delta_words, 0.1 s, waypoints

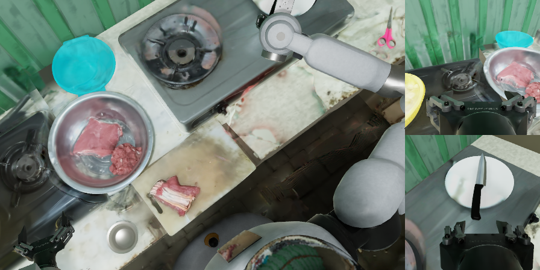R 212 1049 639, 14 80 58, 97 2 -26, 61. L -417 1082 80, -31 57 76, 93 2 36, 102. Camera 1386, 0 96 27, 100 0 0

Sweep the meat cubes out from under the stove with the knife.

R up 2 away 37 tipnear 2 cw 7 close 5
